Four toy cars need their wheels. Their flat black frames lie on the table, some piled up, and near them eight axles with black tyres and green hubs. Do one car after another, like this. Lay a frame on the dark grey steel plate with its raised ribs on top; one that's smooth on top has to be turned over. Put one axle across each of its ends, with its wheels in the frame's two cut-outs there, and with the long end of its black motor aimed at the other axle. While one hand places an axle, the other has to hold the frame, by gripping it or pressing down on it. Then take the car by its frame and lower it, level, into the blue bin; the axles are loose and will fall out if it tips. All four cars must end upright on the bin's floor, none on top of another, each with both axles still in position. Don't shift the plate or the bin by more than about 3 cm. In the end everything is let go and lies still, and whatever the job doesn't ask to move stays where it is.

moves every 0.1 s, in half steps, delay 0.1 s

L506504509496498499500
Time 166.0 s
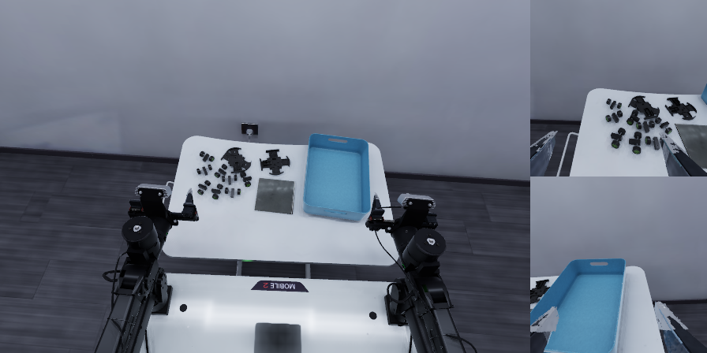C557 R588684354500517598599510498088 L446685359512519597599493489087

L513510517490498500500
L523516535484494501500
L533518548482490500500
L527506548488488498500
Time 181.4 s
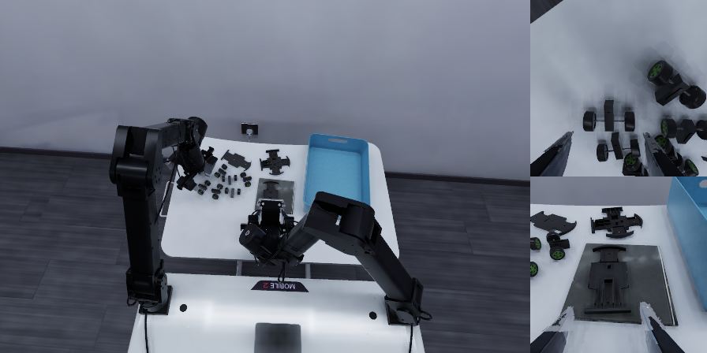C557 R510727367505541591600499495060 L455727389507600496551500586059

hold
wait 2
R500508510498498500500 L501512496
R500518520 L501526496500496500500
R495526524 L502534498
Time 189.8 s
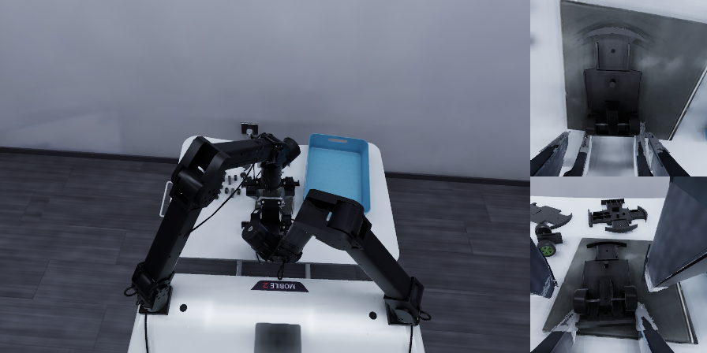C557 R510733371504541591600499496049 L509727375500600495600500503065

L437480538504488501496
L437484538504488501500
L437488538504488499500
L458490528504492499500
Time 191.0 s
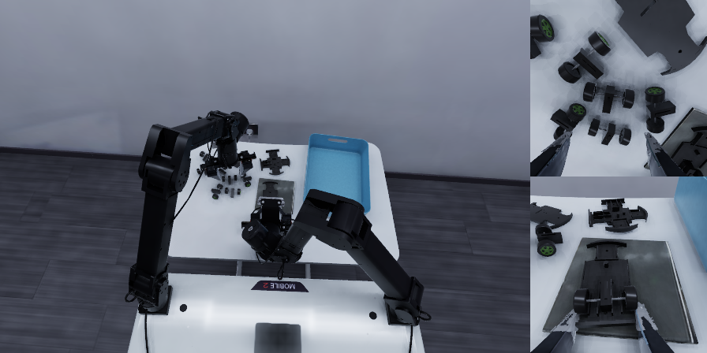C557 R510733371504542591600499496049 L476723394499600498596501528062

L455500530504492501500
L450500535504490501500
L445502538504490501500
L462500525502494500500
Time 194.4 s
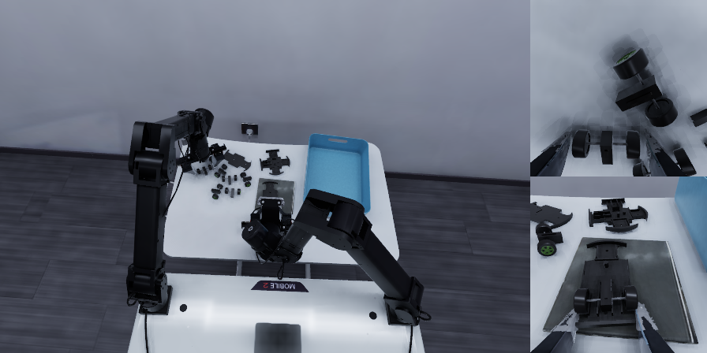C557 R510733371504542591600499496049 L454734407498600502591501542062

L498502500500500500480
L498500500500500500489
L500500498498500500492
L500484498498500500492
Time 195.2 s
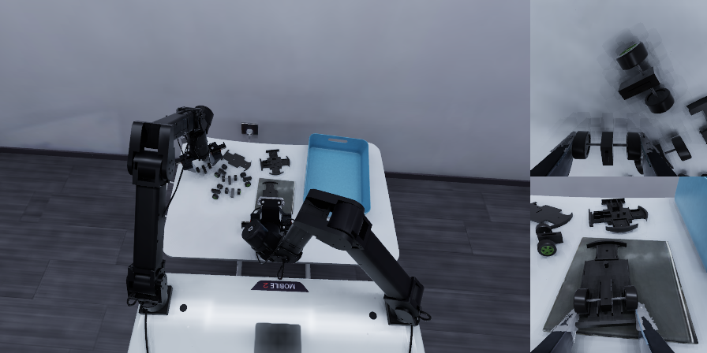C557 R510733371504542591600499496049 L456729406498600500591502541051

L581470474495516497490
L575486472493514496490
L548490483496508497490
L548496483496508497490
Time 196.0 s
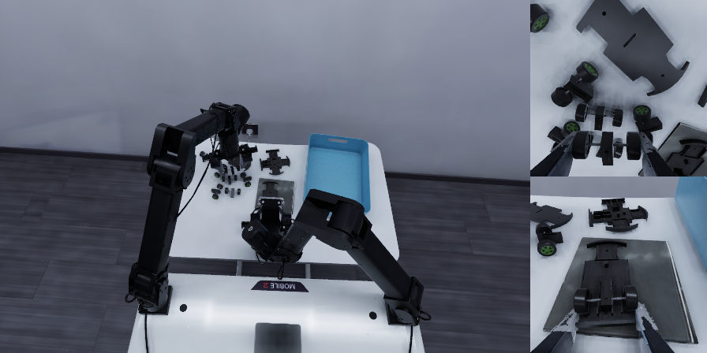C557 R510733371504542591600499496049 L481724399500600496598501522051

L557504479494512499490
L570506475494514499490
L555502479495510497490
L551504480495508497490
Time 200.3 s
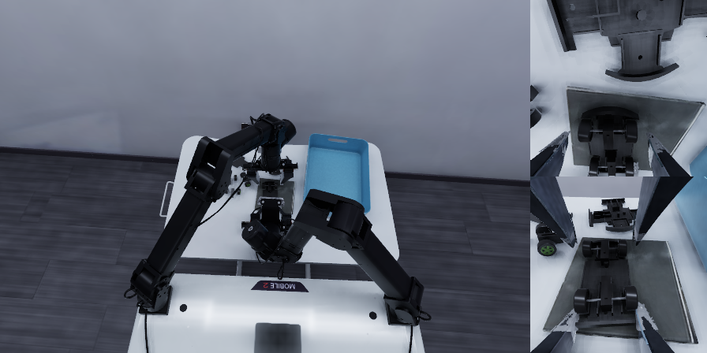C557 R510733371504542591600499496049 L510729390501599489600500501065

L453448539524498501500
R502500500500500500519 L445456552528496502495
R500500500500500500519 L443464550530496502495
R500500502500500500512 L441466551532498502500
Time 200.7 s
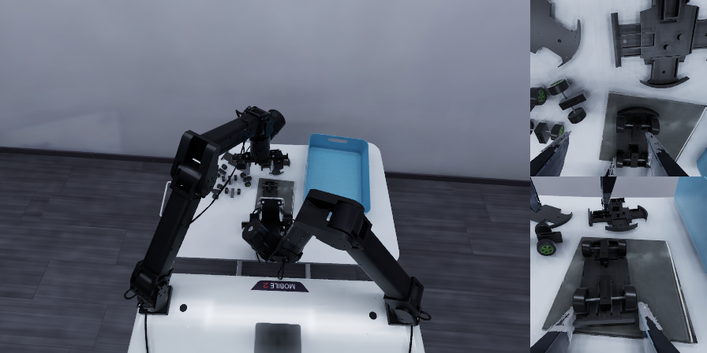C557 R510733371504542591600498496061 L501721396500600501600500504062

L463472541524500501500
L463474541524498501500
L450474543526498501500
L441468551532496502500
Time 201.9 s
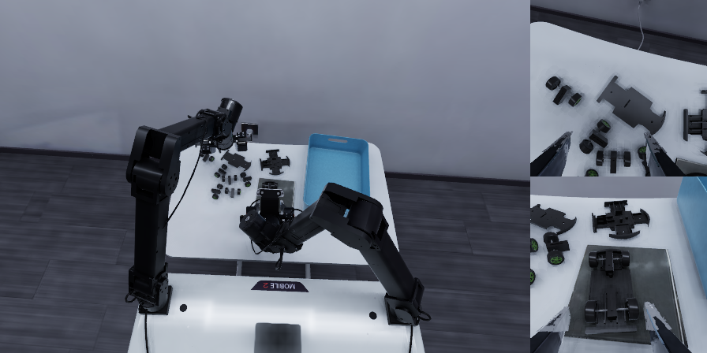C557 R509726373503552585600499497067 L473713415496591541599500511061

R505508513451496498500 L480486527516500501500
R502506511451496498500 L490492518512500502500
R502506511451498498500 L498492512508500502500
R502506511451498500500 L498492510506500501500
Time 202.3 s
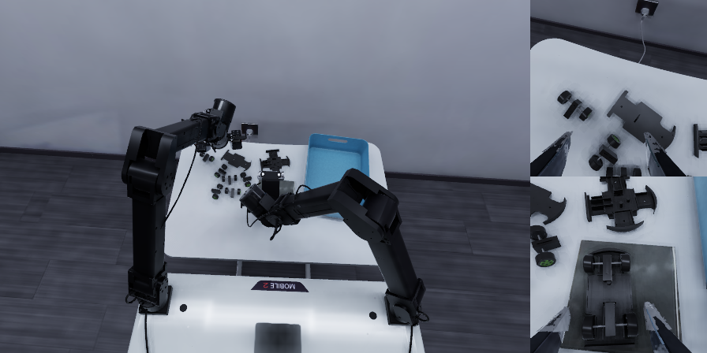C557 R509726378502574567600499498067 L469713418495589546599500512061

R506510509451498498500 L498492508
R507514504456496497500 L500490508
R507512497466496497500 L500490508
R503510495470496498500 L500490508
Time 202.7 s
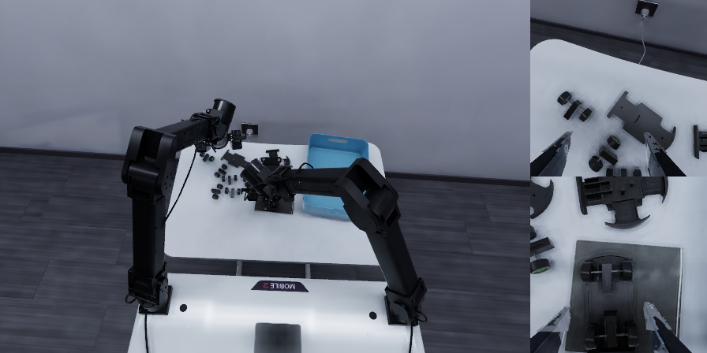C557 R510726382502589546600499498067 L469713418495588546599500512061

R502508498470496498500 L500490508
R502506498478498498500 L498490508
R505508495482498498500 L498490508
R501508494482498498500 L499492506
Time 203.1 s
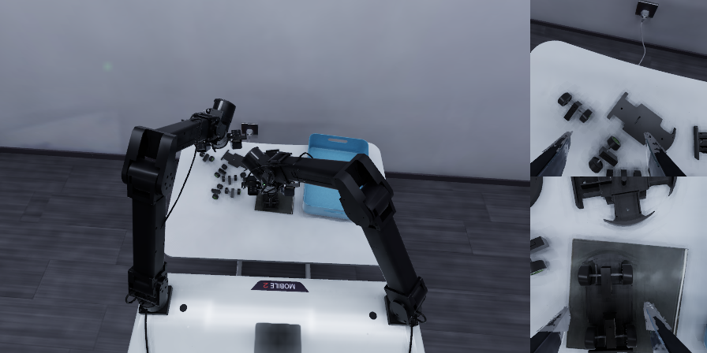C557 R510726383501594534600499499067 L469713418495588547599500511061

R501506496484498499500 L501494504
R503504496488498500500 L501494504
R504506493492498500500 L499492506
R502508492494498499500 L499492506
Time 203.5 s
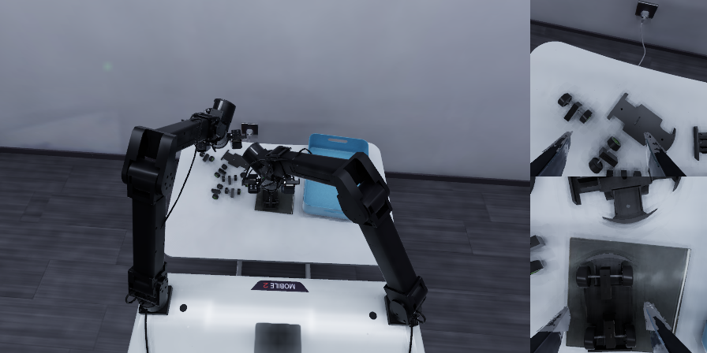C557 R510727384501596528600499500067 L469713418495588547599500511061

R499506494 L499494504
R499506494 L499494504
R499502494 L501494504
R501502494 L499494504
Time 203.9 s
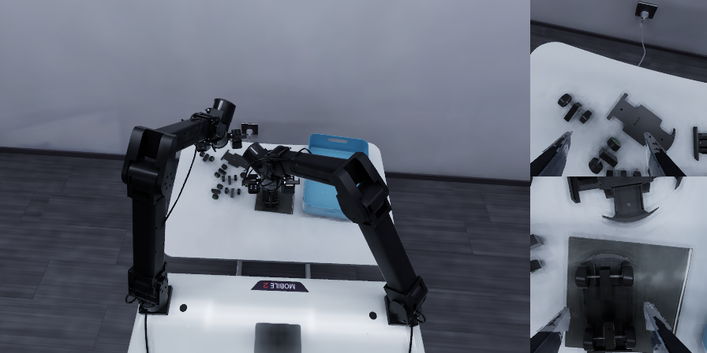C557 R510727384501596527600499500067 L469713419495588547599500511061

R501504494 L499494504
R499504494 L499494504
R499504494 L499494504
R499502494 L499494504
R499502494 L499494504
R501502494 L501494504
R499502494 L502494502
R499502494 L502496502
R501502494
R501504494
R500502492
R499502494
R501504494
R501504494
R499502494
R499504494
R501504494
R499502494
R499502494
R502504492
R500502492
R499502494
R499502494
R499502494
R499516494496500501495
R499528494496500501494
R499538494
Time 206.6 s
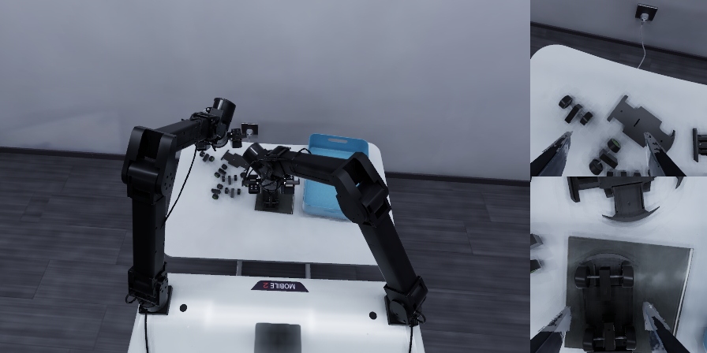C557 R510728384501596527600499500064 L469712419494588548599500511061

R501540494
R499530496
R499522496
R499514496
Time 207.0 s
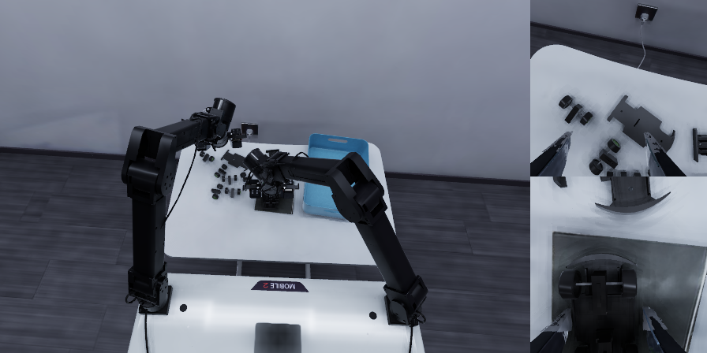C557 R510734383502597526600498500062 L469712419494588548599500511061

R499510496
R499510496
R499510494
R499510494496498499474
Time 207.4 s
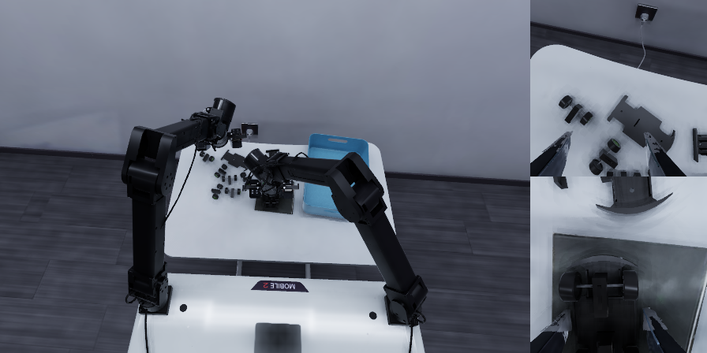C557 R510734383501596526600499500062 L469712419494588548599500511061

R499510494496498501474
R500504492496498501486
R500498492496500501487
R499484494496500501487
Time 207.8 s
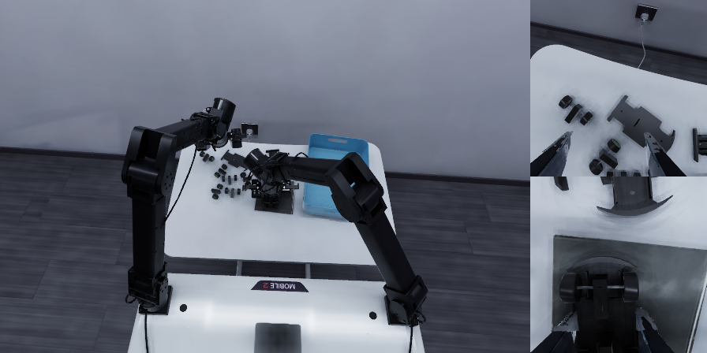C557 R510734384501596527600498500049 L469712419494588548599500511061

R499470494496500501487
R502444500
R501422506
R503422507
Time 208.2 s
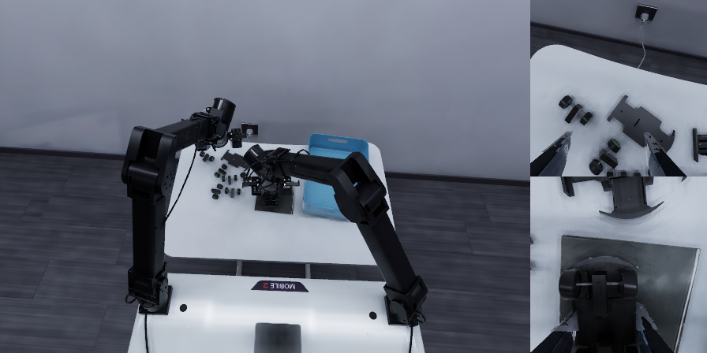C557 R510728384501597526600498500049 L469712419494588548599500511061

R522434511 L510500500
R544446515496502499490 L520502502
R553448519 L522504502
R560458524498504500490 L545518499
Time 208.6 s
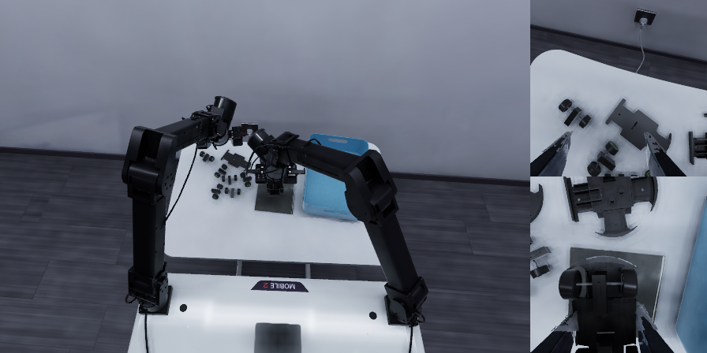C557 R515717387502597526600499499049 L471711420495587550599500512061

R563472523 L562528498
R567482522496502499490 L572532498
R542488513 L544524497
R540492512498502502490 L539524500
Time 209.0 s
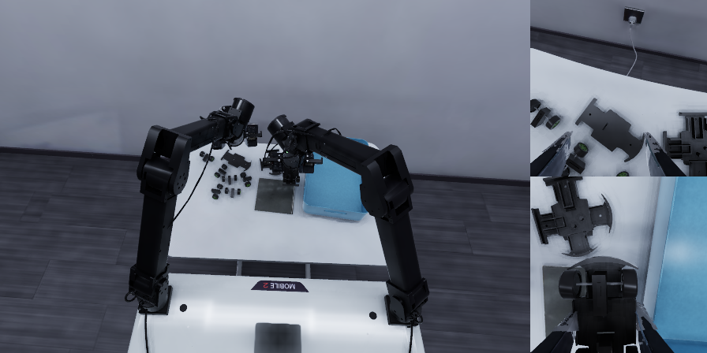C557 R527712393503597525600498495049 L483713421495587550599499510061

R548494514 L555526503
R565492523500504502490 L567530503
R547492520 L550526494
R543496517 L546526495
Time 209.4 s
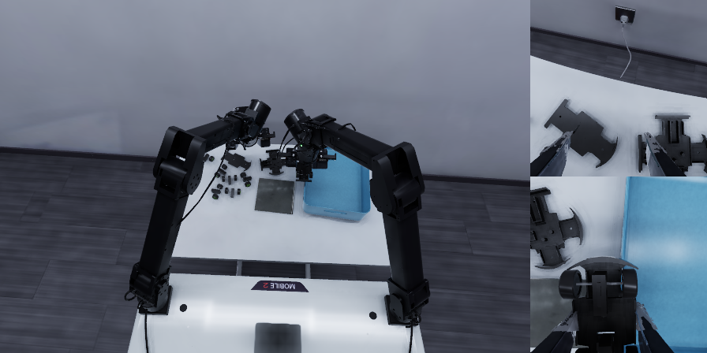C557 R538712397504597525600497493049 L493716423495587550599499511061

R549500518500500502490 L551528500
R568500526500504502490 L559532502
R545498519 L540526494
R540500516499502504490 L530524492
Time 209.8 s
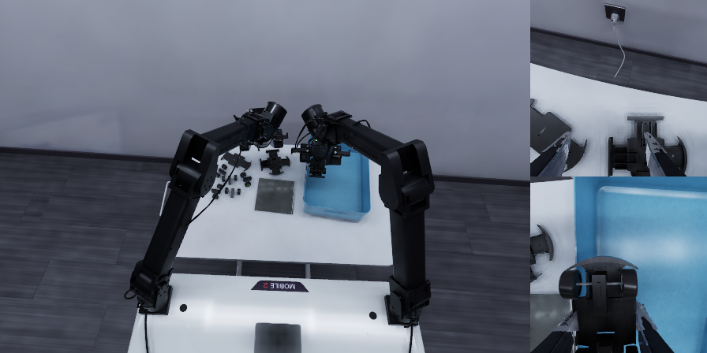C557 R549712401505597524599497490049 L504719424495587550599499511061

R545502519 L529522498
R566506526500504502490 L533526500
R545504517 L517524495
R538512514 L516522491
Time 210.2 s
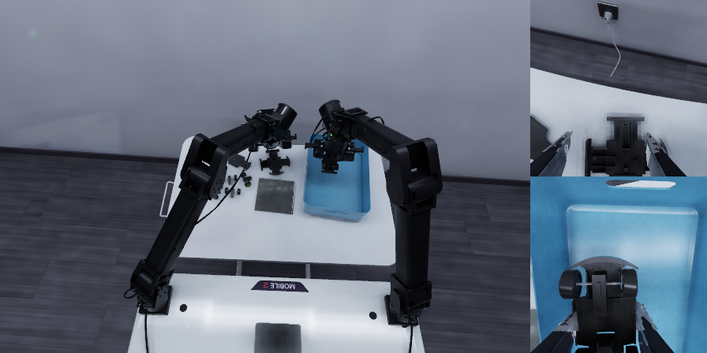C557 R559713405505597525599498487049 L510721425495587550599499512061

R543522517500500502490 L513520495
R562530525 L515522497
R543520517 L509522494
R528530512500500502490 L504522493
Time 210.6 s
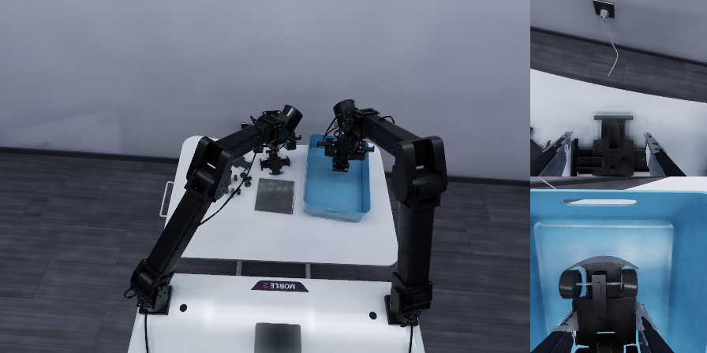C557 R569716409506597525599497485049 L513722425495587549599499511061

R524542513 L497522493
R528548512497502504490 L497520495
R521546508 L499518496
R503538505 L499518496
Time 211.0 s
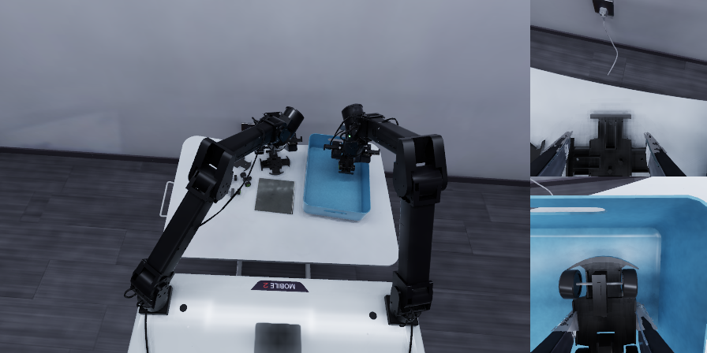C557 R576724411507597524599497483049 L514724425495587549599500512061

R492536500 L499514496
R494526499 L499512496
R494522499 L499512496
R494520499 L499512496
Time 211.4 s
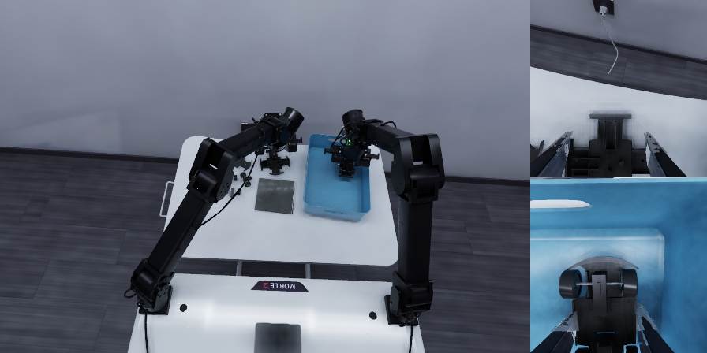C557 R576729412506597525599498484049 L514724425495587549599500512061

R494520499 L497512495
R494518499 L497512495
R494516499 L497512495
R495516497 L497512495
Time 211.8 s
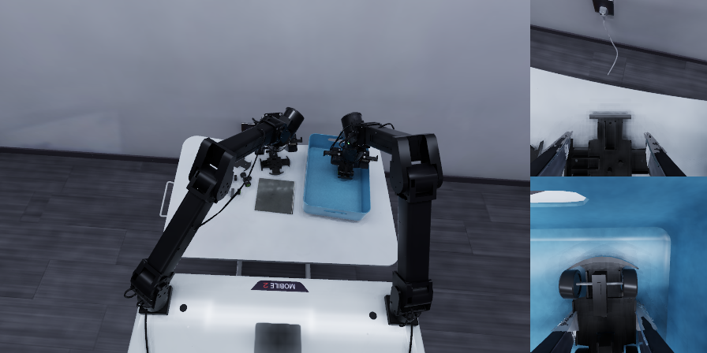C557 R576732412506597525599498484049 L514724425495587549599500512061

R495514497 L497512495
R494510499 L499510496
R494506499 L499510496
R495504497 L499510496
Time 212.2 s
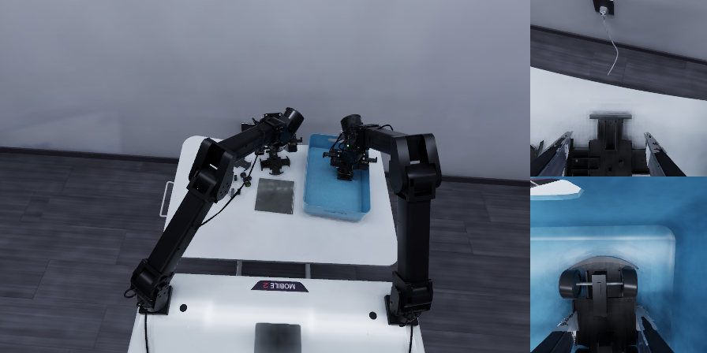C557 R576734412506597525599498484049 L514724425494587549599500512061

R494502499 L499510496
R495502497 L498510498
R495502497 L498506498
R495502497 L498504498
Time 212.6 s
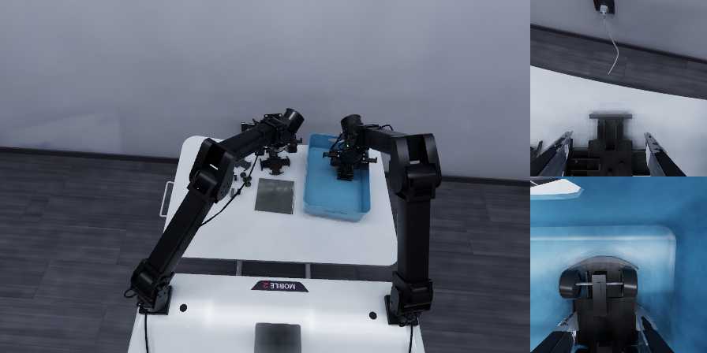C557 R576734412506597525599498484049 L514725425494587549599500512061

R495502497 L498504498
R494502499 L498504498
R494502499 L498504498
R496502497 L498504498
R496502497
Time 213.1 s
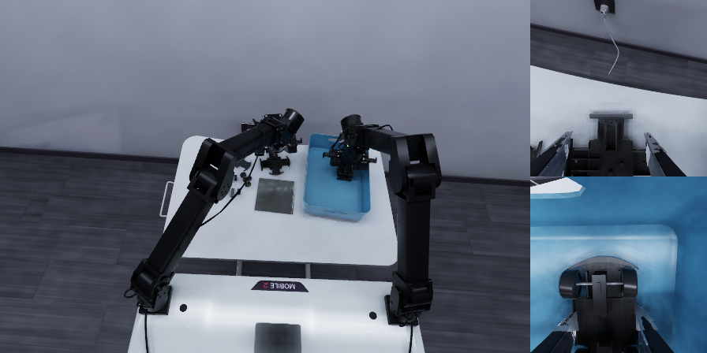C557 R575734412506597524599498484049 L514725425494587548599500512061

R496502499
hold
hold
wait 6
R500500498500500500514 L498512510
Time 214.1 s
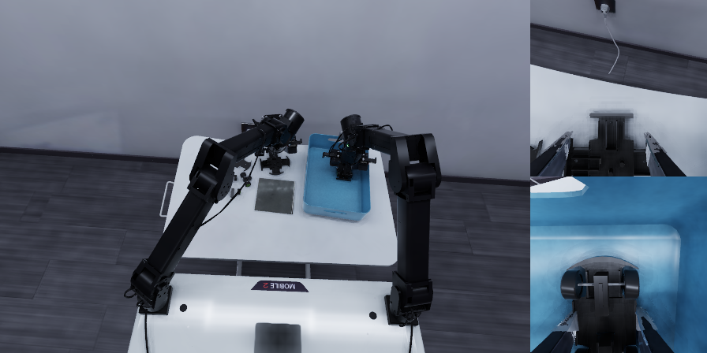C557 R575734412505597524599499484049 L514726424494587548599501512061

R500500498500500500507 L498524520500498498500
L496532522
L498532520
R500482498 L501522516
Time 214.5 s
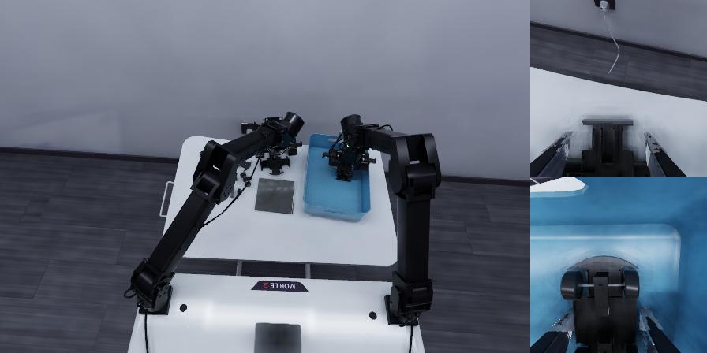C557 R575734411505597524599499484056 L514731426493588548599501512061

R500466500 L504516511
R497442487 L505506507
R493428474 L505500507
R491426465 L505498503
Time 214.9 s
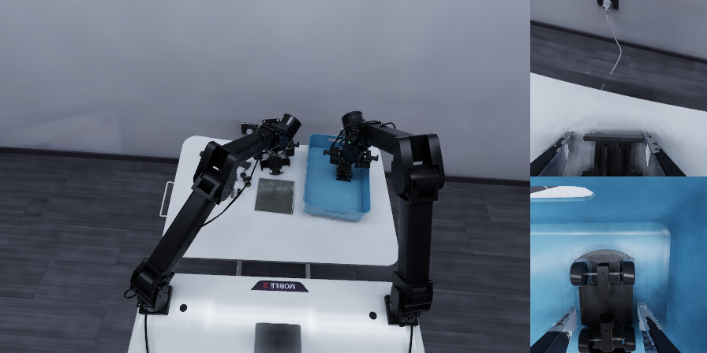C557 R575728410505597524599499484056 L512735428492587548599501514061

R491438453 L505498503
R492448441 L506498501
R492452437 L504498501
R492454441 L504498501500502498477
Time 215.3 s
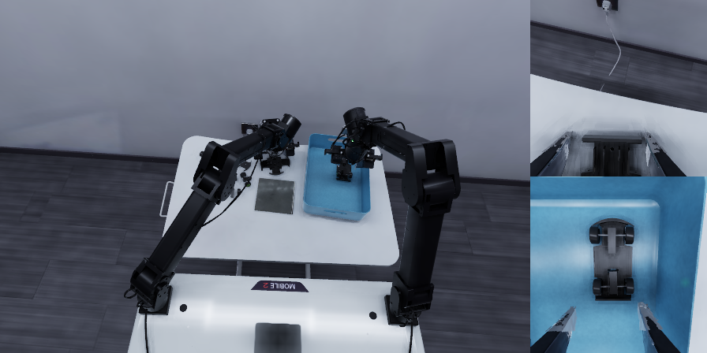C557 R572716401504597524599499485056 L512735428493587548599501514061

R492454441 L504498501500502498477
R494464450 L504496501500502500487
R496470460 L502494500498502500489
R499482473 L502476498498502500489
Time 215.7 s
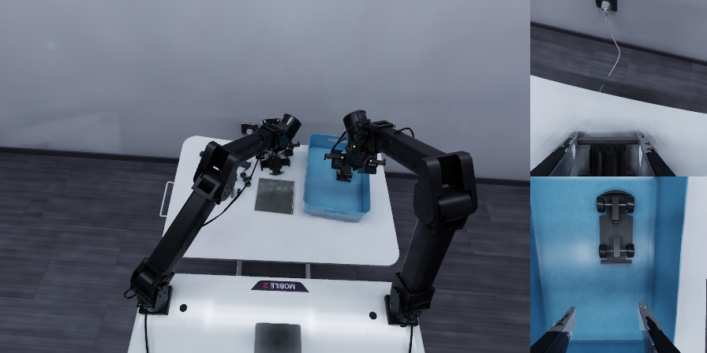C557 R570709391504597525599500486056 L513735428493587549599500514049

R500486480 L502462498500502500489
R502492488 L502454472500506498490
R503494495 L502446449503510496490
R505496497 L507446444505512495490
